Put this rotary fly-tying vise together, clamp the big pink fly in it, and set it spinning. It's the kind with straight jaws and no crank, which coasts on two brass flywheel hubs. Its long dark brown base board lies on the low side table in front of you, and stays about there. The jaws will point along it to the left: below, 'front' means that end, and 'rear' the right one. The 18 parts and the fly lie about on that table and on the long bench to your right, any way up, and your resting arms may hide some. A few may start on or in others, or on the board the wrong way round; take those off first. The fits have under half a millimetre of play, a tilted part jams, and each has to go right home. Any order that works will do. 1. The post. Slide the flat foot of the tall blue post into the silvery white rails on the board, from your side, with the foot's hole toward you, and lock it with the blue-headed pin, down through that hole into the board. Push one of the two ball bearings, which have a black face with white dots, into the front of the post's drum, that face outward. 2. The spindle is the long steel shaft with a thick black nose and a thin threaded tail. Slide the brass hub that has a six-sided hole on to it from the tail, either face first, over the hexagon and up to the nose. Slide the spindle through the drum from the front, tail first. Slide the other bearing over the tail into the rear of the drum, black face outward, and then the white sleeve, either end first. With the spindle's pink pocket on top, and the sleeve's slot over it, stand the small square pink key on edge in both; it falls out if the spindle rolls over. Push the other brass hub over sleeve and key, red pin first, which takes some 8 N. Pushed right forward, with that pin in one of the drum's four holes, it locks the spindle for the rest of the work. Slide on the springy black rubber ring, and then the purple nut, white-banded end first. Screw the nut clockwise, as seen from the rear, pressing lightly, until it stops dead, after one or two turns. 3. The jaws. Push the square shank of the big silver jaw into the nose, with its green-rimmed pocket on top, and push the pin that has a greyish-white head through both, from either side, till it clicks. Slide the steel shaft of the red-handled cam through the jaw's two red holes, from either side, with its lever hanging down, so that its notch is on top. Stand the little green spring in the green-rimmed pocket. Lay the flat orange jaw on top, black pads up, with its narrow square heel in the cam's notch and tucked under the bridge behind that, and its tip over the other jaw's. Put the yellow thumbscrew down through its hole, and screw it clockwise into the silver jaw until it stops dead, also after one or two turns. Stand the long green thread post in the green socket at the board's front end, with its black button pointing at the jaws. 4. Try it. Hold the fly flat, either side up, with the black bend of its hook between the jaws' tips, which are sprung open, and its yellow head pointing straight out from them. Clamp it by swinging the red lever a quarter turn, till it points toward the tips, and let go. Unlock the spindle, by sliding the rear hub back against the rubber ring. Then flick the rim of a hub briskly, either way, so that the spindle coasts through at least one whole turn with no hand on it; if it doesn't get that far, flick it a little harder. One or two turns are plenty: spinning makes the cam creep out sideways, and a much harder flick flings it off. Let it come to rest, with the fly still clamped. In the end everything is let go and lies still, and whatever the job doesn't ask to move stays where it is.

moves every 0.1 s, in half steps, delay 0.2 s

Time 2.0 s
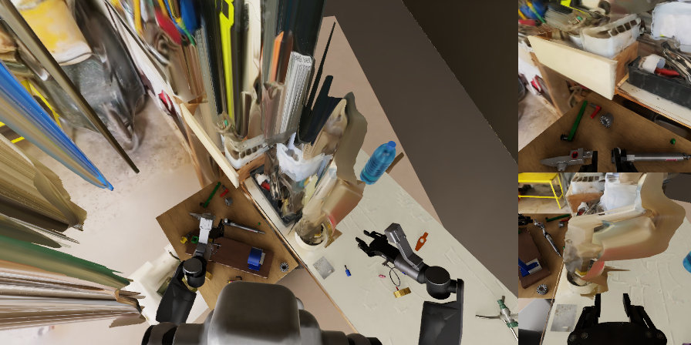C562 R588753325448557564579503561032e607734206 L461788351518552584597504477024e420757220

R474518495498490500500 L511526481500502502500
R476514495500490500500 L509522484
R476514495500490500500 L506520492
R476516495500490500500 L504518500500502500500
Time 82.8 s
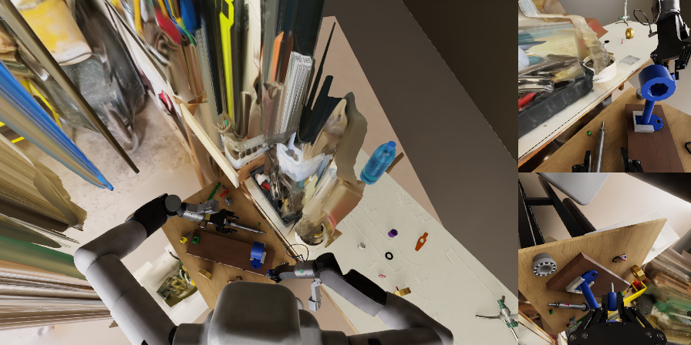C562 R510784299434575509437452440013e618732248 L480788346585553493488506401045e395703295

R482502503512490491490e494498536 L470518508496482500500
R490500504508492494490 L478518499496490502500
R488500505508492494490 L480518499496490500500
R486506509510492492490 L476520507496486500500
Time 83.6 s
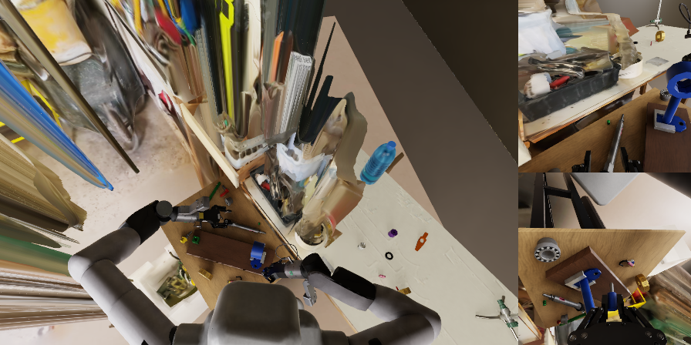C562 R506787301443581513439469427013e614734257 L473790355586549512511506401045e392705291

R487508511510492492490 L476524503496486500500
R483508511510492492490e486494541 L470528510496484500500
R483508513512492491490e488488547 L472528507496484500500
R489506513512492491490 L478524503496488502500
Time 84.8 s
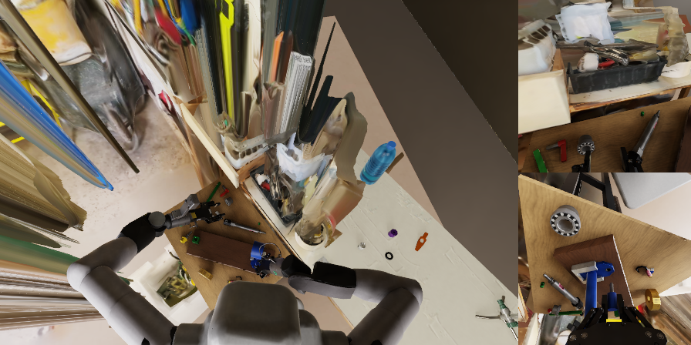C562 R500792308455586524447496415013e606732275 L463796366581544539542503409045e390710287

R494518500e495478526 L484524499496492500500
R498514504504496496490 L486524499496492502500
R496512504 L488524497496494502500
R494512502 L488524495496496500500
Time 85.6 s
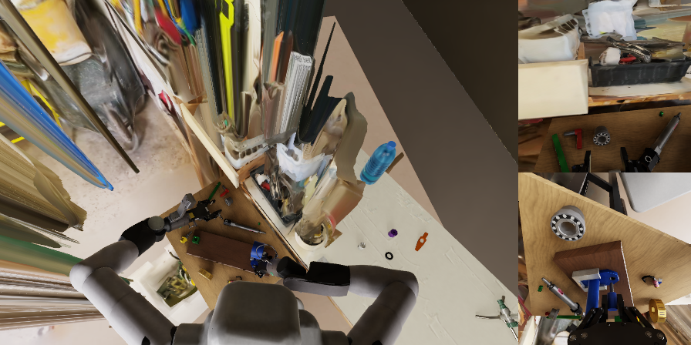C562 R498798310457587526449501414013e604731280 L458799371576542550554502416045e391713286

L500522492
L500520492498500502500
L500520492
L500520494496500502500
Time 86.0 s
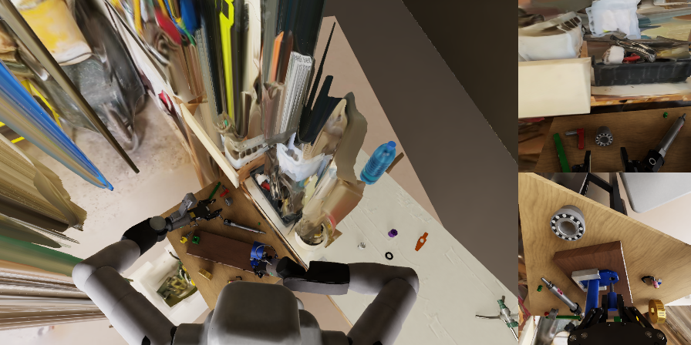C562 R498798310458587526450501414013e604728282 L459801372575542551556502417045e392713287

Re501486510 L500520494496498502500
Re501482512 L500520494
L500522492
L500520492496500502500
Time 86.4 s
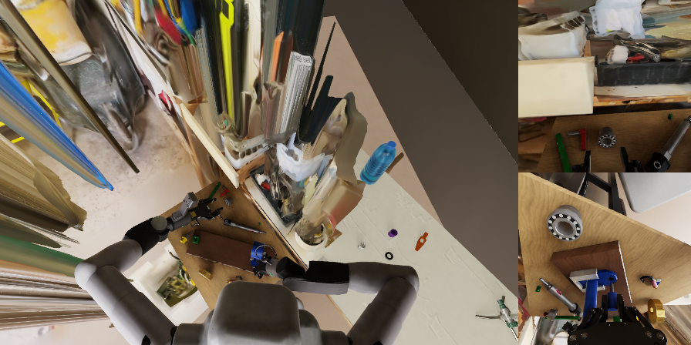C562 R498798309457587526450501414013e603728283 L459802374574542553558502418045e392714288

L500520492e500514494
L500520492496500500500
L497518488
L497516486
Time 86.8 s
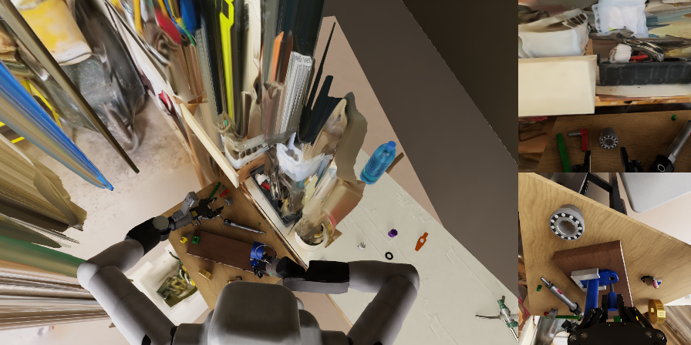C562 R498798310458587526450501414013e603726284 L459803375573542554559502419045e393716288

L499514486
L497514486
L497514486
L497514486
L497514486
L497514486
L497512490
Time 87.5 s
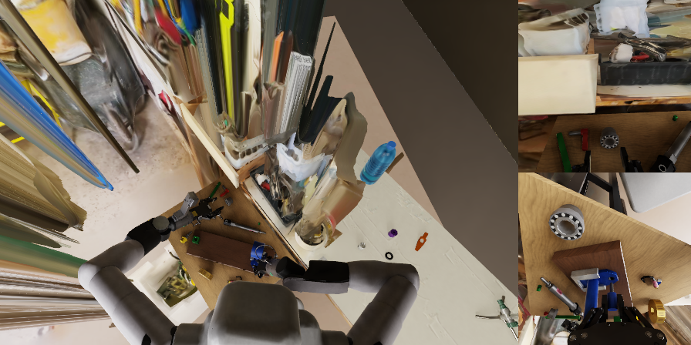C562 R498798310458587526450501414013e603726284 L459803375573541554559501419045e393717288

L498510492
L498506494
L500504496
L500504496
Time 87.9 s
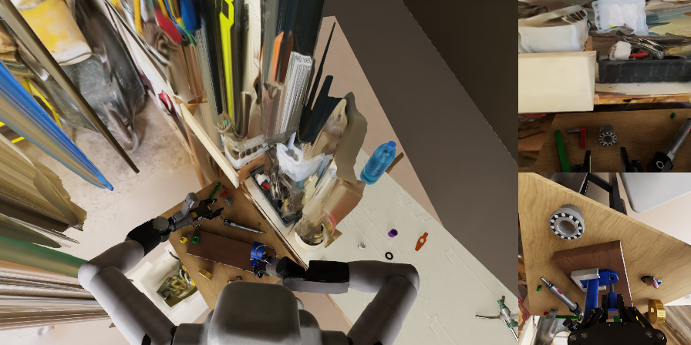C562 R498798310458587526450501414013e603726284 L459804374573542553558501419045e393717288

L500504496
L500504496
L500504496
L500502496
L500502498
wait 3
L510504507500498502500
L521508513
L531506512498498500500
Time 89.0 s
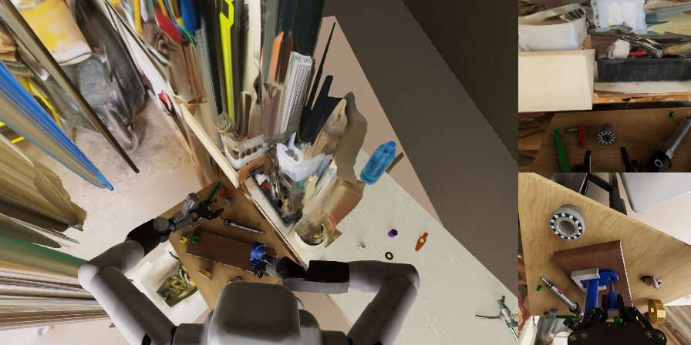C562 R498798310458587526450501414013e603726284 L459805374573543553559501419045e394717288

L523504513
L514500509
L512500509
L511502511
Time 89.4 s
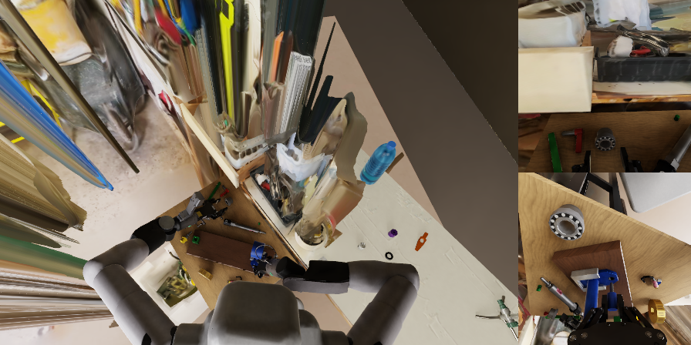C562 R498798310458587526450501414013e603726284 L463807376572544553559500420045e396718290

L513504511
L513504511
L510504509
L506502506500500500492
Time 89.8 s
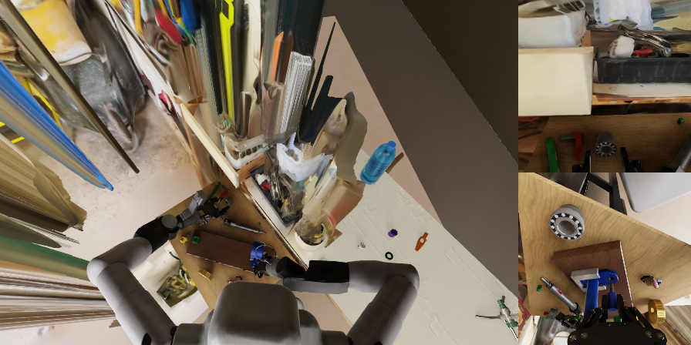C562 R498798310458587526450501414013e603726284 L465807377572544554560500420045e397719291

L504500504500500500492
L502498502500500500460
L502498502500500500462
L502498502500500500475
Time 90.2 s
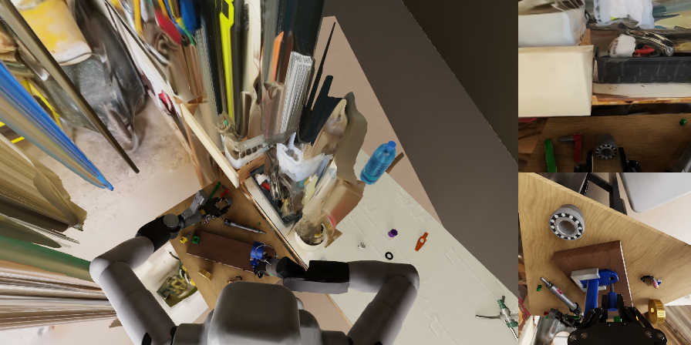C562 R498798310458587526450501414013e603726284 L466808378572544554560500420032e398720292

L502496502500500500495
L502496502
L502496502
L502496502
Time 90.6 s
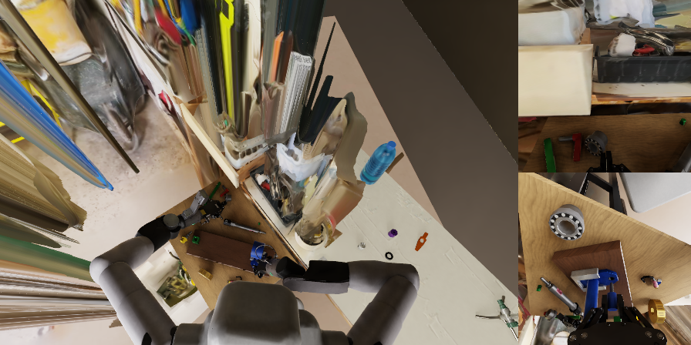C562 R498798310458587526450501414013e603726284 L466808378572545553560500420000e398720292

L502496502
hold
hold
hold
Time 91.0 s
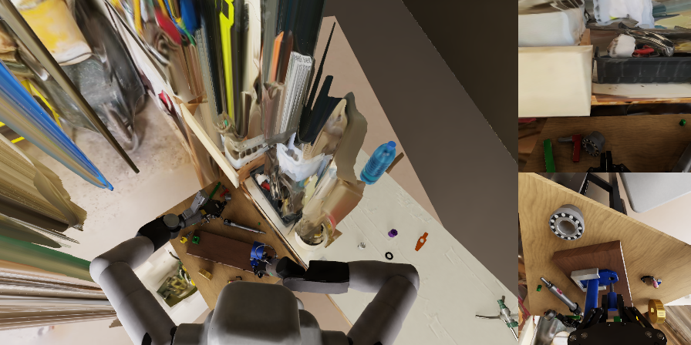C562 R498798310458587526450501414013e603726284 L467808378572545553560500420000e398719292

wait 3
L484484491500502506500
L467468480499504510500
L471456489499508520500
L488456501498512530500
L505450512500514530540
L505452514500514530540
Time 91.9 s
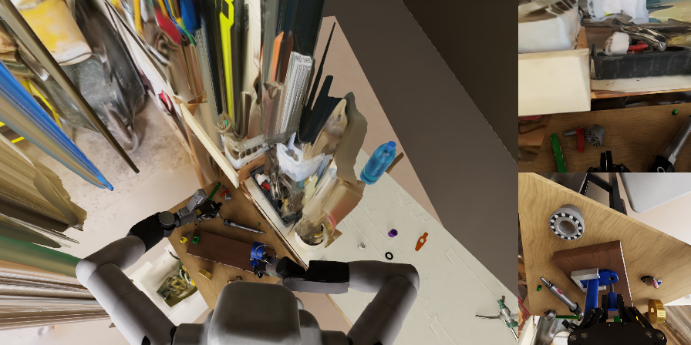C562 R498798310458587526450501414013e603726284 L462803375568554549555506417000e393712290

L505462512498516532537
L507464512498516532517
L509472512498516530505
L510476509498516530500e515476519
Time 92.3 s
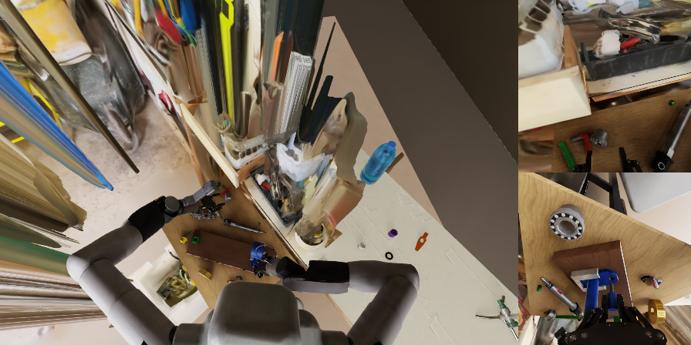C562 R498798310458587526450501414013e603726284 L462796377558570541544516412043e392702291

L506484510498516532500e521480523
L513486511500516530500
L511492511498516530500
L506500510498514532500
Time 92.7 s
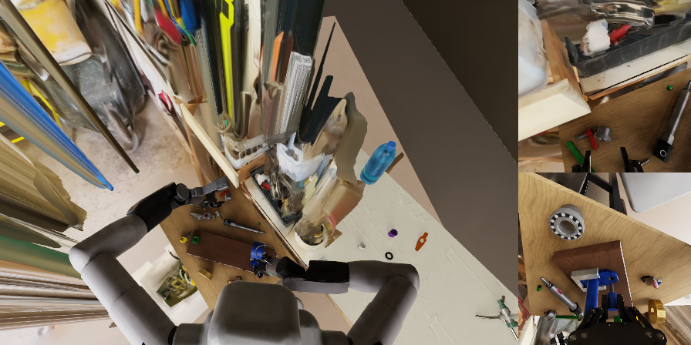C562 R498798310458587526450501414013e603726284 L462793379544583534530522407045e396697296

L505506512498514532500
L506510508496516532500
L503516512498516534500
L505520512498514532500
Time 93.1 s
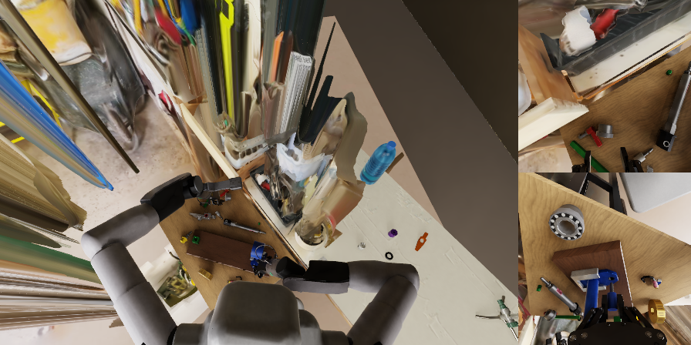C562 R498798310458587526450501414013e603726284 L463793380527592528514525404045e404693303

L504522508497510522500
L504518508499506512500
L500518504498502506500
L502520500498502504500
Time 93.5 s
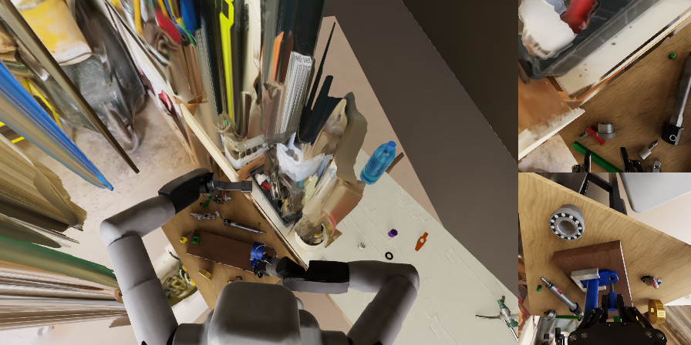C562 R498798310458587526450501414013e603726284 L463797382511596526501526403045e414691309

L500518502498502506500
L502518502498502506500
L502514502e508516504
L500510498e500514500
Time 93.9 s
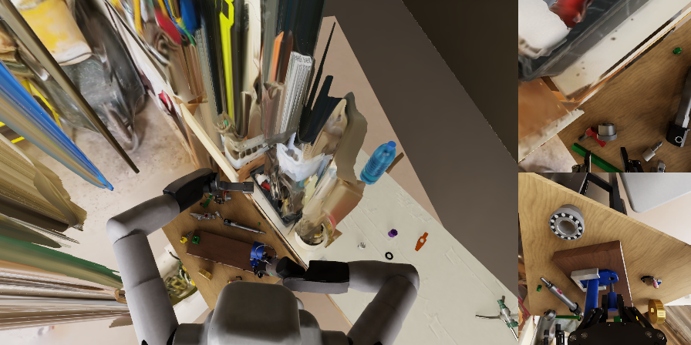C562 R498798310458587526450501414013e603726284 L463799384508596525499525403045e417692310

L502504498
hold
hold
hold
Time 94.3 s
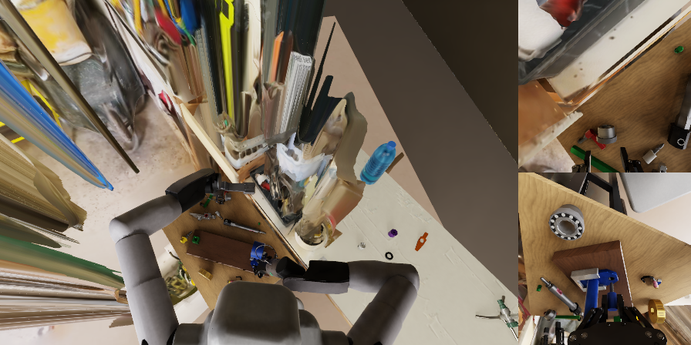C562 R498798310458587526450501414013e603726284 L463801384507597525498525403045e417694311

L498504500493500488500
L496506502487500475500
L490506506484498469500
L490506506482498469500
L490506506483498471500
L490506508485496471500
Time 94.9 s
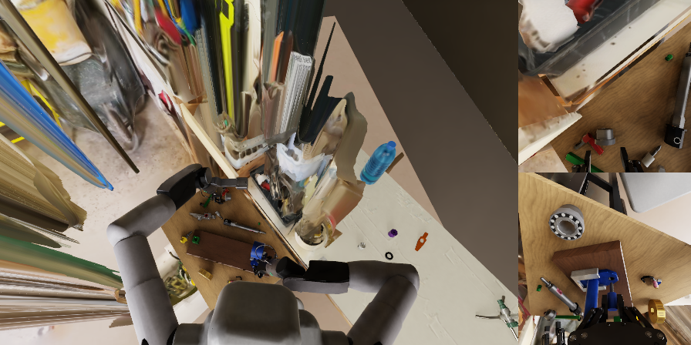C562 R498798310458587526450501414013e603726284 L463801383524596515501515401045e416698310

L496506508484498469500
L496506506484498469500
L496506506491498484500
L500506504
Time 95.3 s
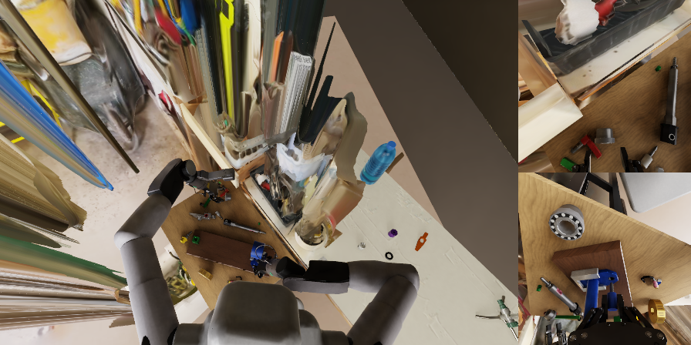C562 R498798310458587526450501414013e603726284 L462802384545589504503502400045e418705310

L508500502
L506500500
L506500500
L506500500
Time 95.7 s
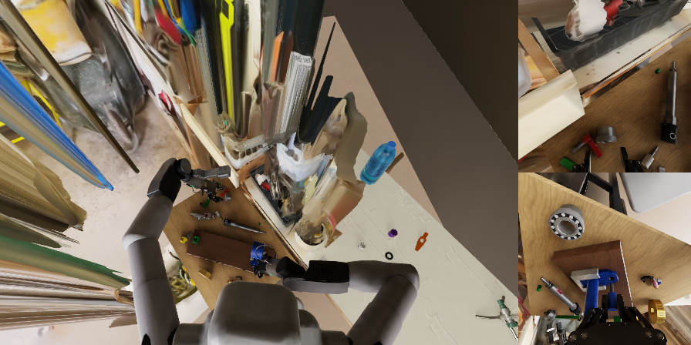C562 R498798310458587526450501414013e603726284 L461802385549587502505500400045e421709310

L506500500
L506500500
L506500498
L506500498
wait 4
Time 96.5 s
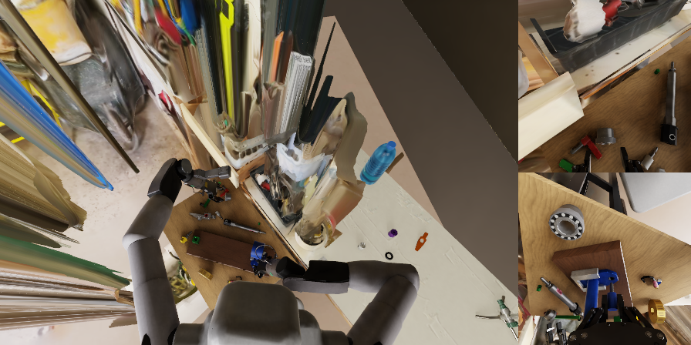C562 R498798310458587526450501414013e603726284 L462803385549587502504499400045e421710310

hold
L506510500
L510518499502502498500
L514520499
L512518499
L508510500
L508510500
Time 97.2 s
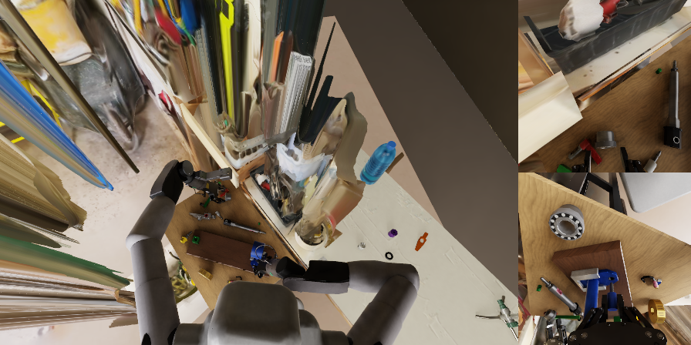C562 R498798310458587526450501414013e603726284 L463805385549587502503500400045e423712311

L508510502
L510514499
L510514499
L508508500500500500492
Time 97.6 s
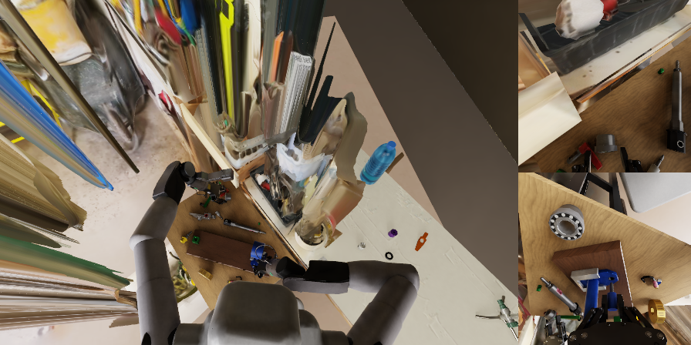C562 R498798310458587526450501414013e603726284 L464807385549587502503500400045e424713311

L506504500500500500492
L502500500500500500460
L502500500500500500462
L502500500500500500467
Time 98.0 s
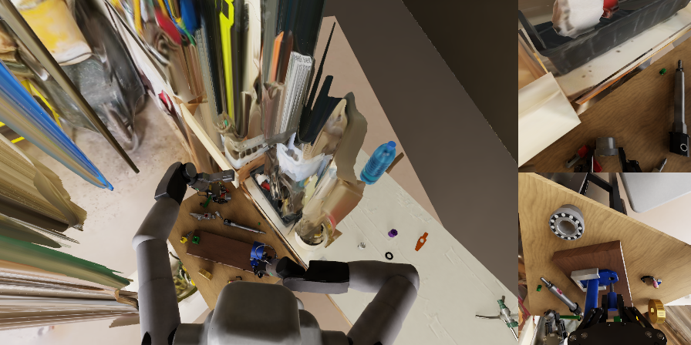C562 R498798310458587526450501414013e603726284 L465809385549587502503501400037e426714311

L502502500500500500467
L502502500498500500467
hold
hold
hold
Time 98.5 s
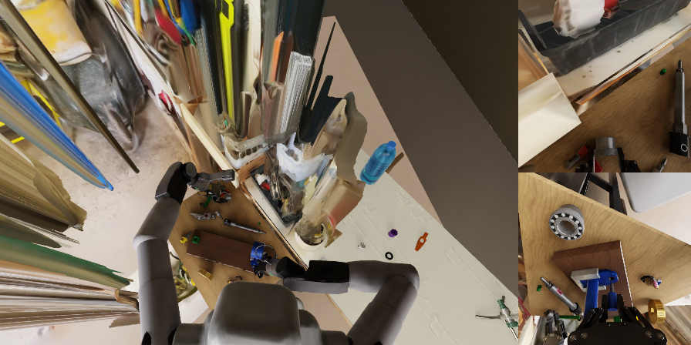C562 R498798310458587526450501414013e603726284 L465809385549587502503500400035e426715311

hold
L502472496
L504442494
L505436474500504498490
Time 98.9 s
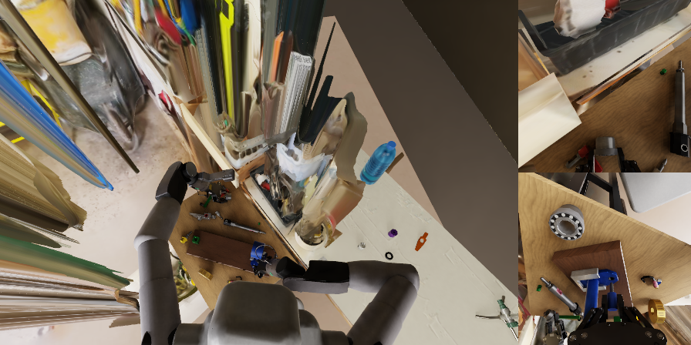C562 R498798310458587526450501414013e603726284 L466808384549587501503499400035e425714311

L510450451498506496490
L511464441494506496490
L511466441496508494490
L513470437496508494490
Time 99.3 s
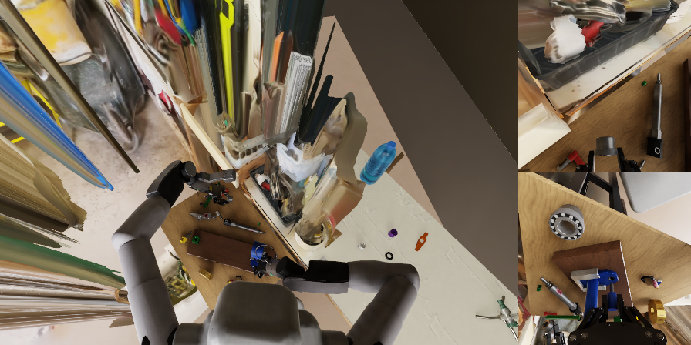C562 R498798310458587526450501414013e603726284 L468799377551586498501497400035e415705308

L513472435494506496490
L508482462
L508482462500506496490
L509478445500508496490
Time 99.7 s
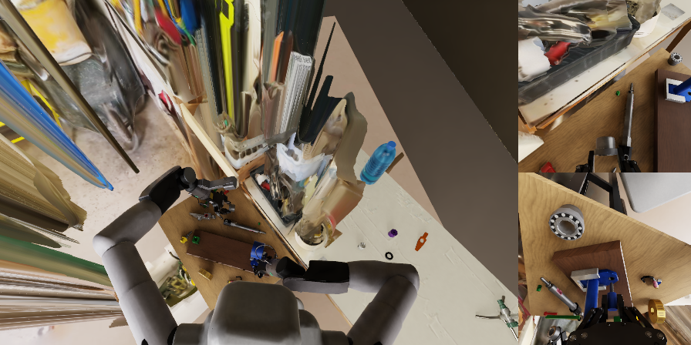C562 R498798310458587526450501414013e603726284 L472793365554584492496493400035e406699304

L513472433498508496490
L508482462e473498477
L508482462500506496490e473500475
L515476445500506494490
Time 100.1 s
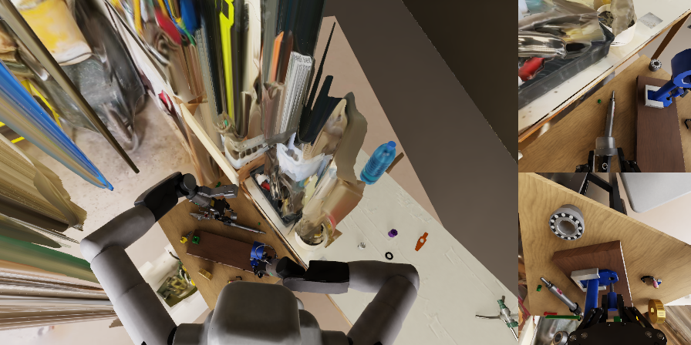C562 R498798310458587526450501414013e603726284 L474790355556582489491493401035e400697300

L517474431502508494490
L517470433504510494490
L515472433504510496490
L517472435504510496490
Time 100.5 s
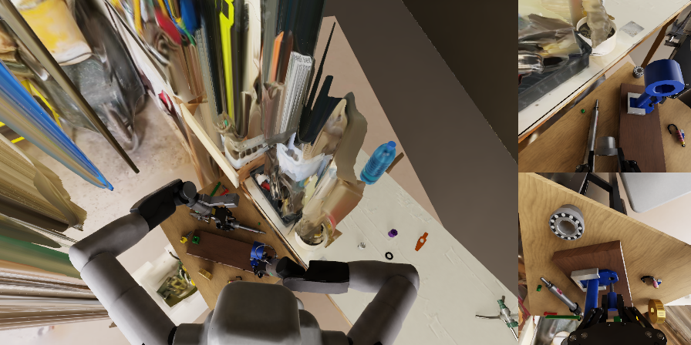C562 R498798310458587526450501414013e603726284 L477785344558580486486493401035e395696295

L508482460502506496490
L508484462504504496490e481504473
L510482455506506496490
L513480449504508496490
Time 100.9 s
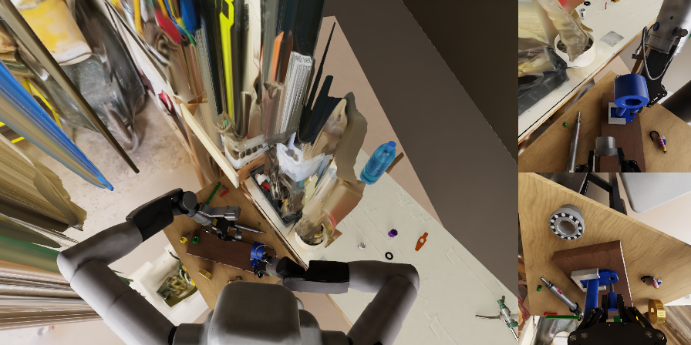C562 R498798310458587526450501414013e603726284 L480781333560579485480496402035e390694289

L510484461504506498490
L507486476
L511492483
L513496489
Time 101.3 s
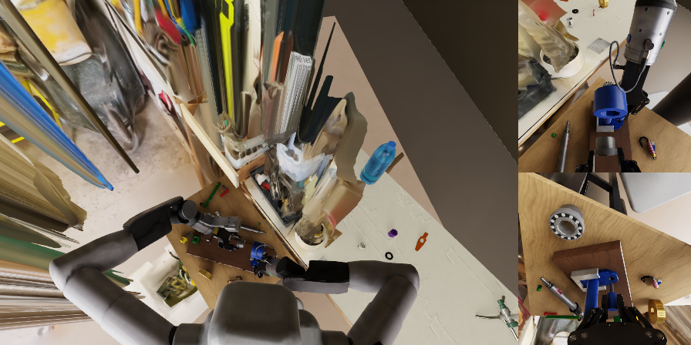C562 R498798310458587526450501414013e603726284 L482778324561578484476499403035e387694285

L515496489502502498490
L515494489
L515496489
L514496491
